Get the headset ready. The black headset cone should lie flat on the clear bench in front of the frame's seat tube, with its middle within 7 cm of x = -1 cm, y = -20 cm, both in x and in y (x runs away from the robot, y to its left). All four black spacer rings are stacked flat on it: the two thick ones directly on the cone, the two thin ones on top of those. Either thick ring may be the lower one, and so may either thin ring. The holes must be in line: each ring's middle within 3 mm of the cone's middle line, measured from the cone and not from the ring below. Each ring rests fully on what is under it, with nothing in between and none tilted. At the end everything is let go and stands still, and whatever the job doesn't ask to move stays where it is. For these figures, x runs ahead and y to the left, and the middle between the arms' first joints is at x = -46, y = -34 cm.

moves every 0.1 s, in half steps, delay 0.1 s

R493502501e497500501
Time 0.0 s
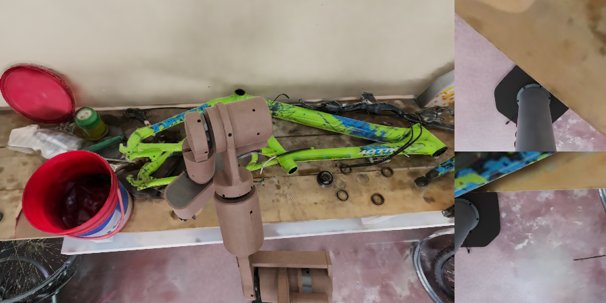C563 R698656309499600500600501505082e721621264 L490655294499600502569499572081e517622252

R470506505e485500505
R445508511e472498510
R419510516504498502500e460498513
R394514518506498502500e448496515
R374516516506498502500e438492517
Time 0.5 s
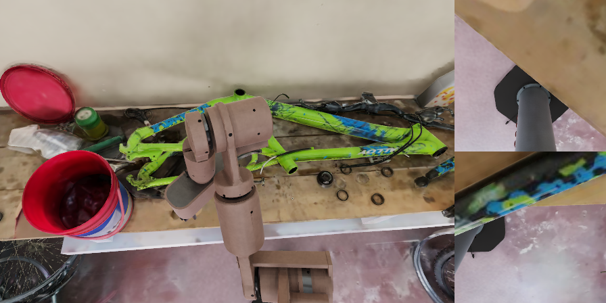C563 R687658311500600502600500505082e715621266 L490655294499600502569499572081e517622252

R357512513508496501500e430486520
R346510511511496500500e424480520
R338510503513496499500e420476520
R335508495516494498500e417470517
R335504491520494498500e415466516
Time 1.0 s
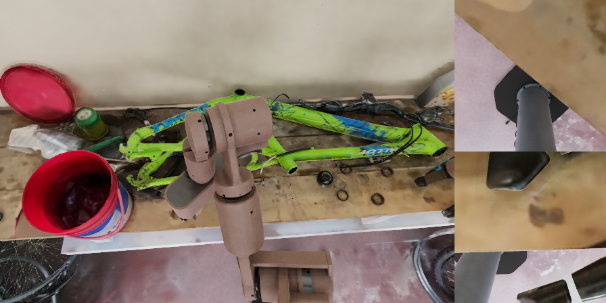C563 R650662315500599511600499505082e698616271 L490655294499600502569499572081e517622252

R342504483522494499500e417462512
R348502479524492499500e420460509
R363500481528492501500e423458507
R374498479528492501500e427456504
R388498483527494503500e432456502
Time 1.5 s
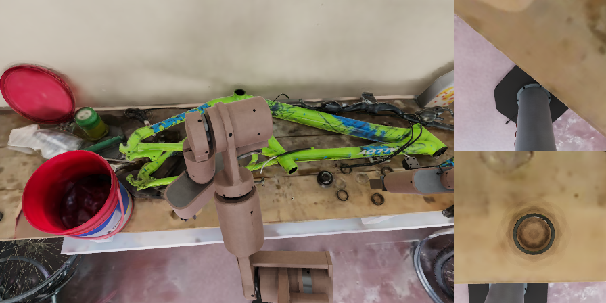C563 R612664312500594533600497507082e678607274 L490655294499600502569499572081e517622252

R404496485527492503500e440458498
R416494488526492505500e447462497
R431494493522494505500e456466496
R446492494518494503500e463472495
R460494496514496504500e472480495
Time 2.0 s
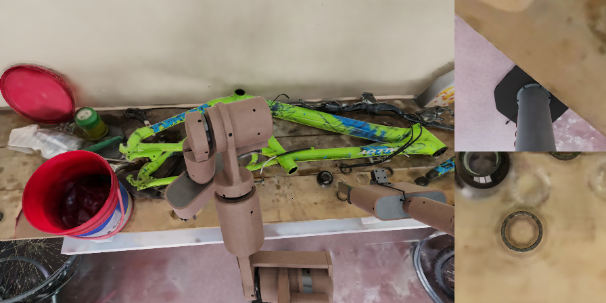C563 R591663310495584554599499511082e665597274 L490655294499600502569499572081e517622252

R476496496507498503500e484488497
R488498497e492494499
R493498495
R495498496
R497500497
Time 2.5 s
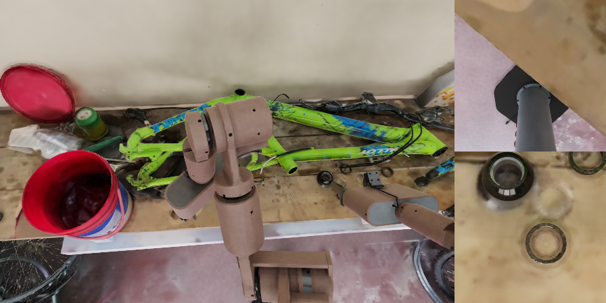C563 R587663311493581558599499512082e662595273 L490655294499600502569499572081e517622252

R498500495
R498500495
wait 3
R495518517508496501500e506514496
R483558551524486506500e521548487
R477588560532476507500e534574477
R483576536527476503500e529562478
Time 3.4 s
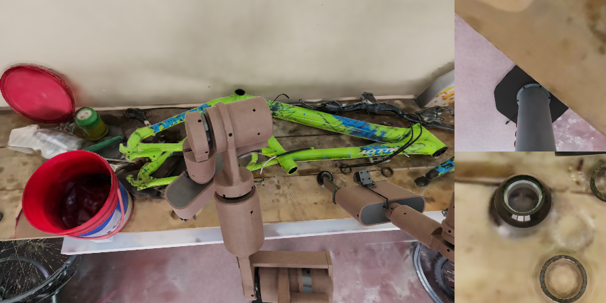C563 R583669317486573566598501520082e664599272 L490655294499600502569499572081e517622252

R493538510511488500500e514530488
R500512500
hold
hold
hold
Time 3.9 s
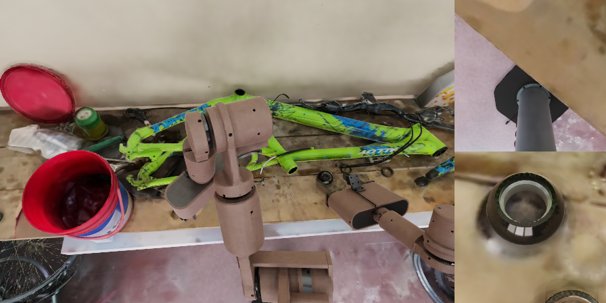C563 R582677320480568570596500527082e667607269 L490655294499600502569499572081e517622252

R499504506500500500483
R498510514500500500483
R497512516500500500493
R497512516
R499506508e501518487
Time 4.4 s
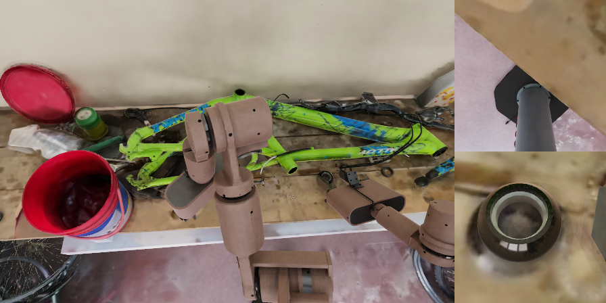C563 R582679323480568571596499527067e667607269 L490655294499600502569499572081e517622252

R498506506e500522485
R499514508
R499512508
R498506506
R498504504
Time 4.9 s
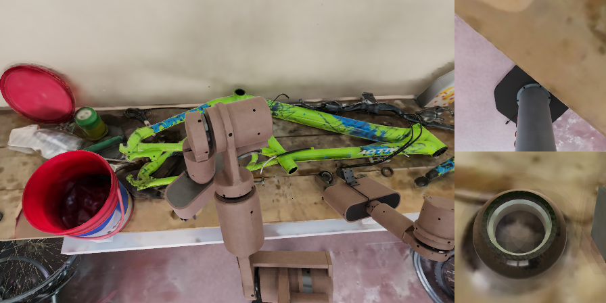C563 R582681325480568571596499527066e667610267 L490655294499600502569499572081e517622252

R498504504
R498504506e498516488
R498504504500500500469e498516488
R501504498500500500469
R501500498500500500487
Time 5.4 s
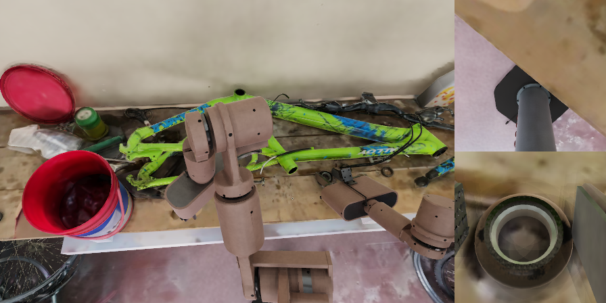C563 R580682326480568571596500528045e666612265 L490655294499600502569499572081e517622252

R500500500500500500492
R500500500500500500493
R500500500500500500493
R502494490
R505486483
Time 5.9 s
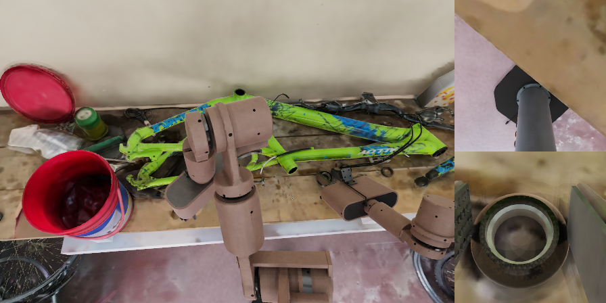C563 R580681325480568571596500528043e666612265 L490655294499600502569499572081e517622252

R506482481
R506482481
R503490488
Re501510494
Re501510494
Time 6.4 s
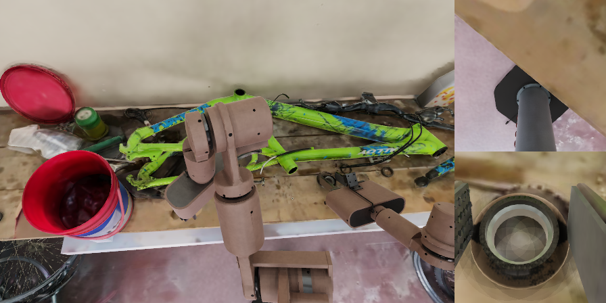C563 R581678321479568571596500528043e668612266 L490655294499600502569499572081e517622252

hold
hold
hold
R481502490500482500490e516500509
R448500463500450500490e544494523
R449498452500446500490e552492526
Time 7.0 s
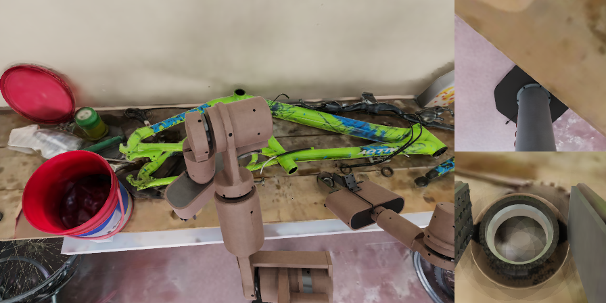C563 R578678319472568568592499539043e670613266 L490655294499600502569499572081e517622252

R481498479499474502490e529496514
hold
hold
hold
hold
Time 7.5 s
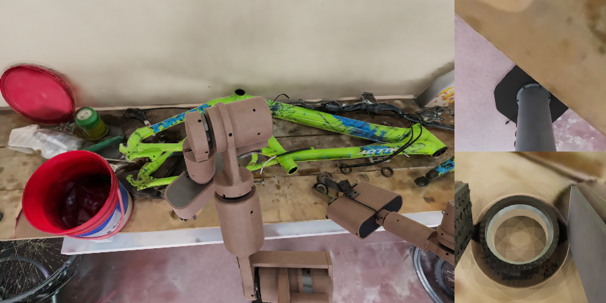C563 R574678314460568561584500555043e676612269 L490655294499600502569499572081e517622252

R497504503
R496510505
R495512507
R495512507
R496508505
R497506503
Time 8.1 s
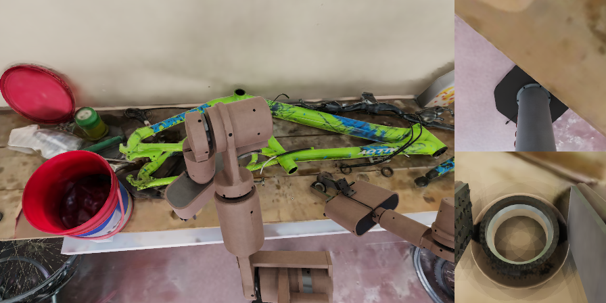C563 R573681316460568561584499555043e675613269 L490655294499600502569499572081e517622252

R497506503e497514488
R497504503e497516486
R500504500500502500514
R501502498500500500512
hold
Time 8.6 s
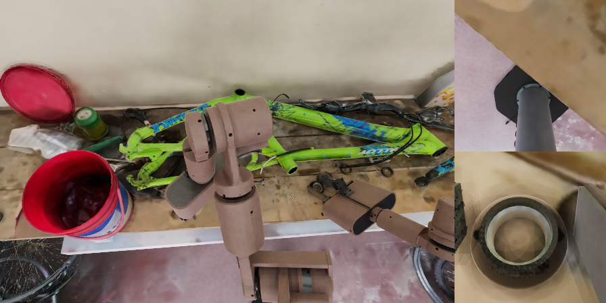C563 R572681317460568562584499555050e675615267 L490655294499600502569499572081e517622252

hold
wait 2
R504490495
R506480492
R507476490
R508474491
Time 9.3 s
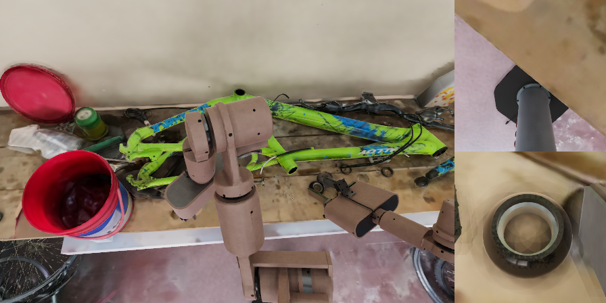C563 R572679315459568561583500556055e676614267 L490655294499600502569499572081e517622252

R508474491
R508476491
R508476491
R508476491e504504500
R504486495e502506496
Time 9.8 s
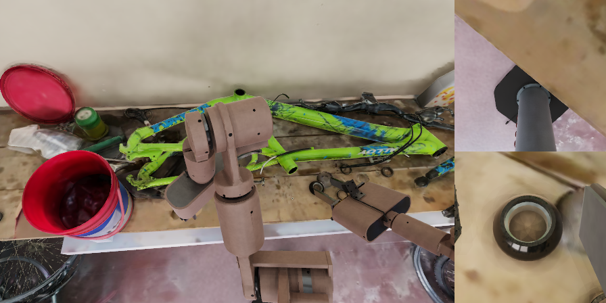C563 R574672312459568561583500556055e678613269 L490655294499600502569499572081e517622252

hold
hold
hold
R513504501498502499500e508508497
R544514510491506501500e539528490
R588526522487508501500e576548480
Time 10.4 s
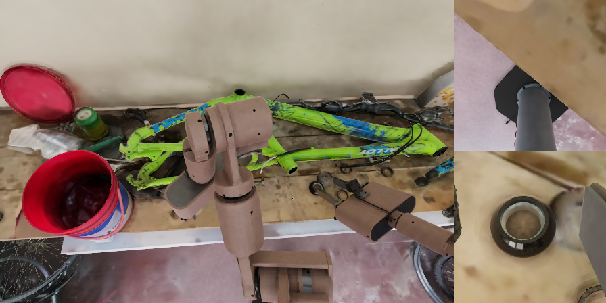C563 R577671312460569561584500555055e681615268 L490655294499600502569499572081e517622252

R632532537485512500500e609560468
R668530550487516499500e626562454
R690526554493518497500e630554444
R688518549499516493500e622540443
R661510540501512492500e599524451
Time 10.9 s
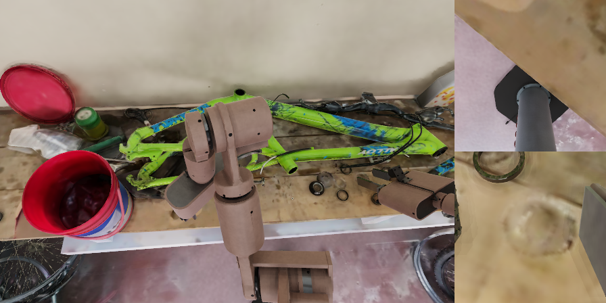C563 R614676323467574559589503546055e707628259 L490655294499600502569499572081e517622252

R608506522501508494500e564512466
R547504507e528504486
R510502502
hold
hold
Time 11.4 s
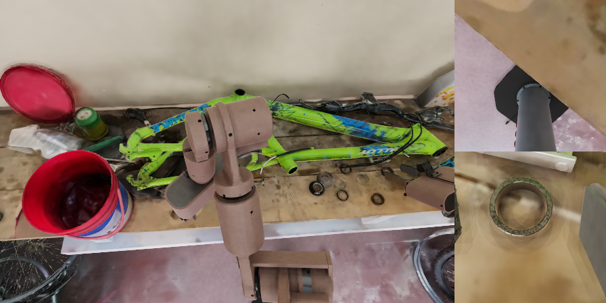C563 R633678327474575560591499541055e719631253 L490655294499600502569499572081e517622252

hold
R497506507
R494510515
R493512517
R492514514
R496508509
R498504504e506490511
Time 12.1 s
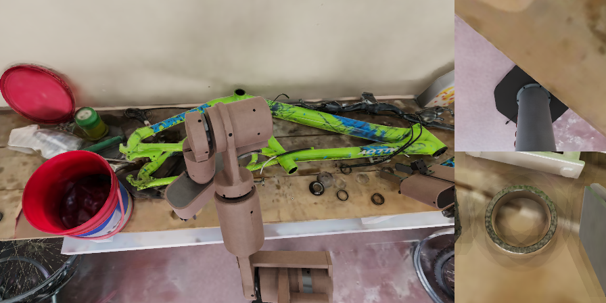C563 R632681330473576560591499541055e718631253 L490655294499600502569499572081e517622252

R498504504e506488511
R498504506
R498504504
R499502502500500500470
R500502500500500500470
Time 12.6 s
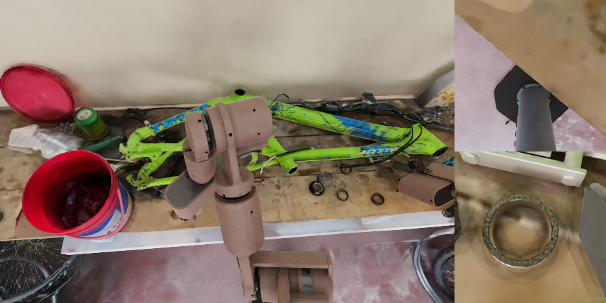C563 R631682331473575560591499541046e718630255 L490655294499600502569499572081e517622252

R500502500500500500488
R500500500500500500491
R500500500500500500491
R500500500500500500491
R497494492
R493488482
R490486478
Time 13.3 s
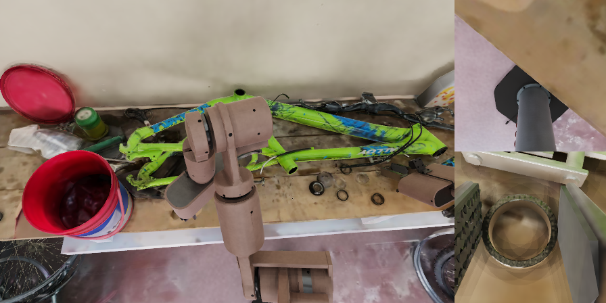C563 R631681330473575560591499541034e718630255 L490655294499600502569499572081e517622252

R490486478e502490510
R492484479e503488512
R493484480
R494490489
R497496497
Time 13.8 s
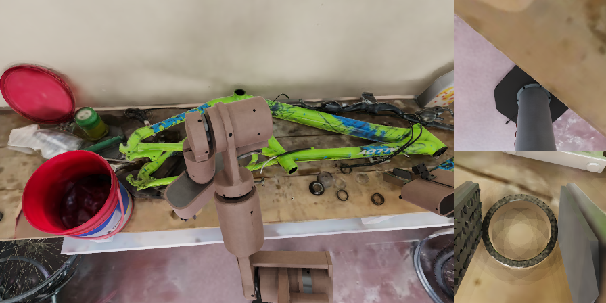C563 R629678325473575560591500541034e717629256 L490655294499600502569499572081e517622252

hold
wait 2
R487502501e490500502
R445506496499496502490e459500511
R395506490497492503490e419498518
R355500484497490503490e385492521
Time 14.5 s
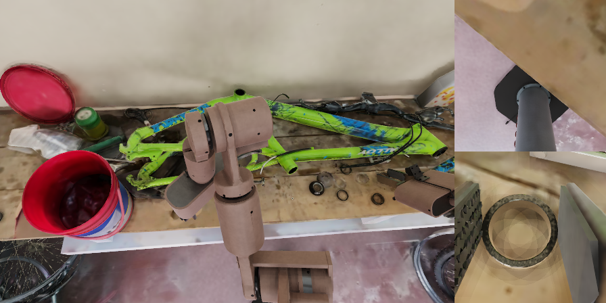C563 R621679324472576559590500543034e711628257 L490655294499600502569499572081e517622252

R333492475499488502490e366482519
R328484464502486501490e364474514
R344478462503484499490e376468506
R374474464503486499490e400470501
R420480475503492499490e435478499
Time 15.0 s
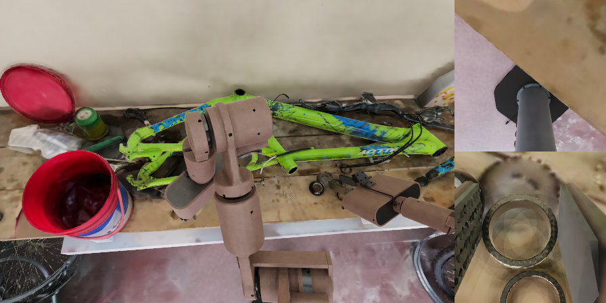C563 R582676317466576555585500552034e681624261 L490655294499600502569499572081e517622252

R468488489e474490500
R493494497
R499500502
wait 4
R497502501
R497504501
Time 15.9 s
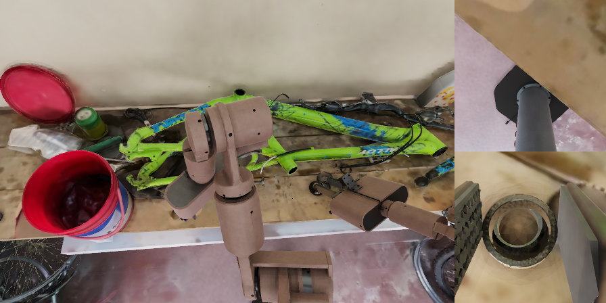C563 R575674315464575555584500555034e674621261 L490655294499600502569499572081e517622252

R497506501
R497506501
R497504501
R497504501
R497504501
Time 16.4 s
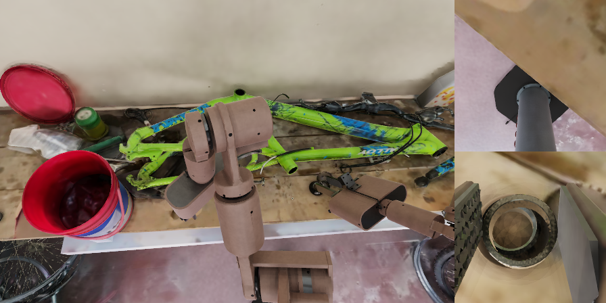C563 R575675316465575556584499555034e673621261 L490655294499600502569499572081e517622252

R497504501
R497504501
R497504501
R496504500
R496504500
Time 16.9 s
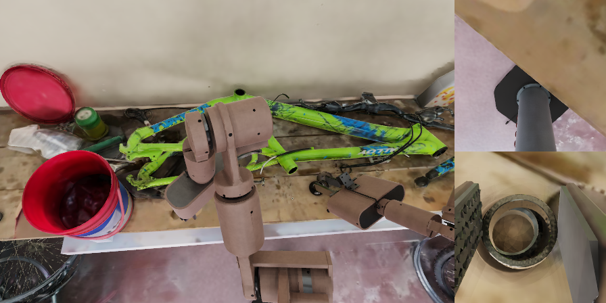C563 R574676316465575556584499554034e673621260 L490655294499600502569499572081e517622252

R497504501
R497504501
R497504501
hold
hold
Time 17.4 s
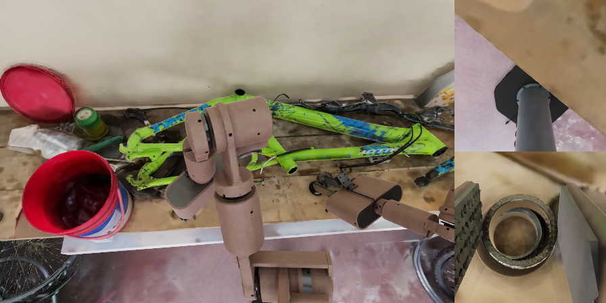C563 R574677316465575556584499554034e672621260 L490655294499600502569499572081e517622252

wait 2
R496504500
R494508499
R494508499
R496506500
R498502499500500500514
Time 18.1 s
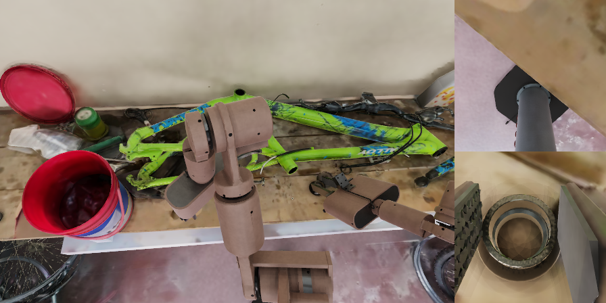C563 R572678316465575556584499554034e671621260 L490655294499600502569499572081e517622252

R500500500500500500512
hold
hold
hold
hold
R502490494500500500509
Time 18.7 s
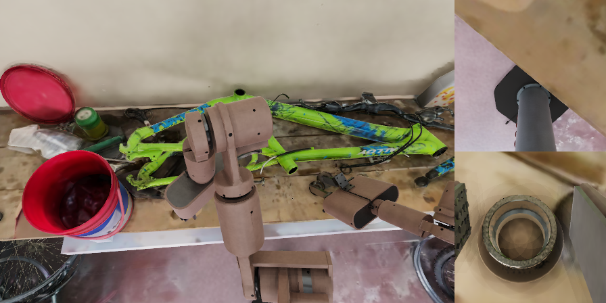C563 R572678316465575556584499554046e671621260 L490655294499600502569499572081e517622252

R506480492500500500509
R507476490
R507476488
R507476490
R507476490
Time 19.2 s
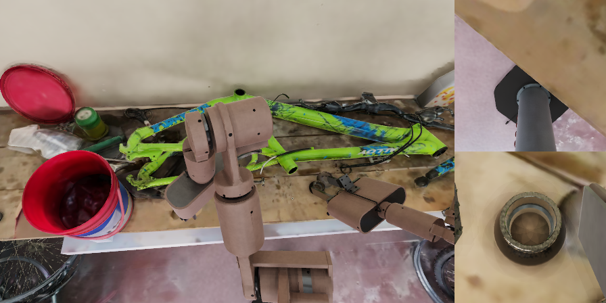C563 R573673313464575555584499555054e672621260 L490655294499600502569499572081e517622252

R504486495
R503496499
hold
hold
hold
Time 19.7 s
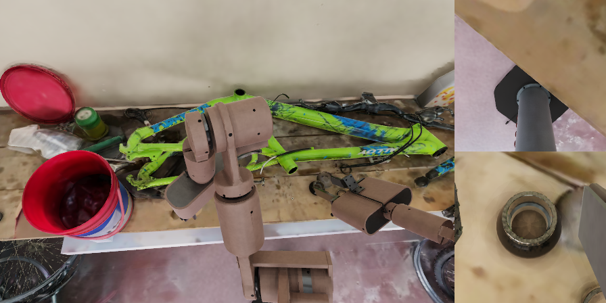C563 R574671312464575555584499555054e674622260 L490655294499600502569499572081e517622252

R518506499496500498500e512508497
R566518493488502497500e545528491
R623530487481504494500e582548481
R662536482481502490500e608556470
R677534477483502489500e614552462
R662526477488502488500e603540461
